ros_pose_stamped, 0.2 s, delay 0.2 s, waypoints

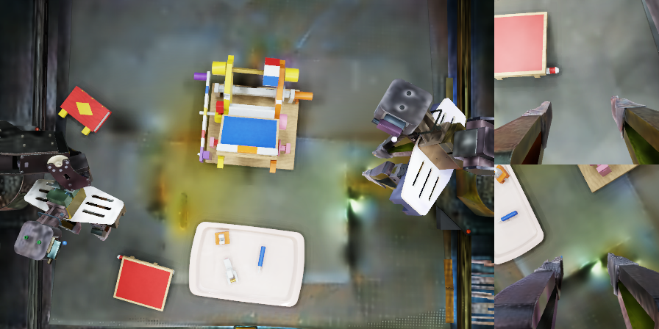R 22 -182 256, -3 48 -88, 82 -49 -30, 31. L -97 278 115, -62 10 -78, 25 97 -8, 41. Camera -6 -4 846, 4 1 -100, 1 -100 -1
right_pose: {position: {x: 0.0222, y: -0.1818, z: 0.2558}, orientation: {x: -0.857, y: -0.452, z: -0.099, w: 0.225}}
right_gripper: {position: 0.0312}
left_pose: {position: {x: -0.0969, y: 0.2778, z: 0.1147}, orientation: {x: -0.130, y: -0.933, z: -0.005, w: 0.335}}
left_gripper: {position: 0.0415}

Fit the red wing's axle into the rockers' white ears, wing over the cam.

right_pose: {position: {x: 0.0010, y: -0.1819, z: 0.2767}, orientation: {x: -0.692, y: -0.674, z: -0.175, w: 0.189}}
right_gripper: {position: 0.0309}
left_pose: {position: {x: -0.1034, y: 0.3137, z: 0.0994}, orientation: {x: -0.459, y: -0.868, z: -0.024, w: 0.190}}
left_gripper: {position: 0.0419}
